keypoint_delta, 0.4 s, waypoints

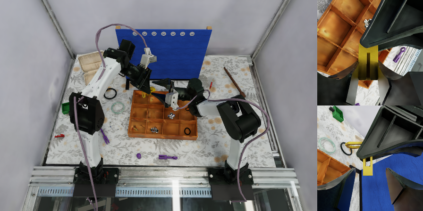R -18 783 537, -100 -5 7, 8 -81 58, 55. L -49 778 532, 71 71 0, 48 -48 -73, 30. Camera 981, 0 87 50, 100 0 0

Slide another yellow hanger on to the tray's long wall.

R501505500500498503498507499 L500500500494506509506494491
